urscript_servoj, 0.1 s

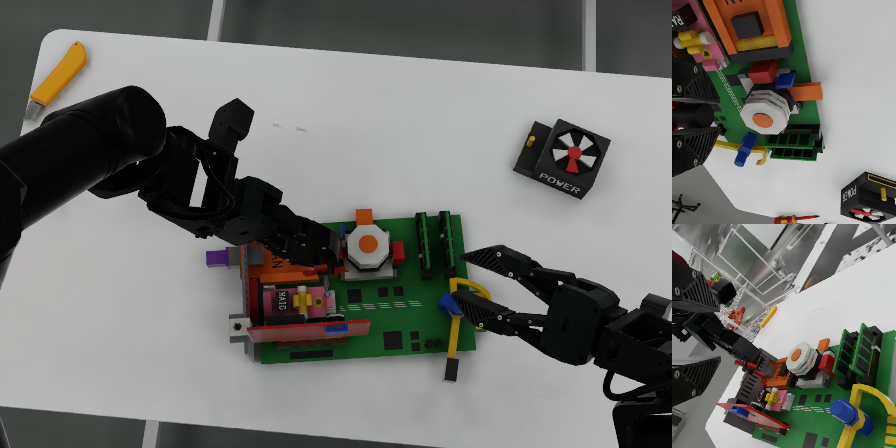R joints 15 -21 -2 -118 -161 13 -61, 376 -91 233, 39 81 -44, -83 10 -54, 41. L joints -81 33 -121 -60 144 55 -11, 418 83 122, -13 -71 -69, 9 -70 71, 22. Camera 128 38 1158, 31 3 -95, 10 -99 0
servoj([0.2690, -0.3718, -0.0283, -2.0547, -2.8100, 0.2354, -1.0657]) # right
rq_move(154) # right
servoj([-1.4208, 0.5828, -2.1132, -1.0421, 2.5196, 0.9544, -0.1967]) # left
rq_move(201) # left

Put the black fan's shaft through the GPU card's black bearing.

rq_move(151) # right
servoj([-1.3760, 0.5234, -2.1210, -0.9480, 2.5190, 0.9628, -0.2356]) # left
rq_move(230) # left
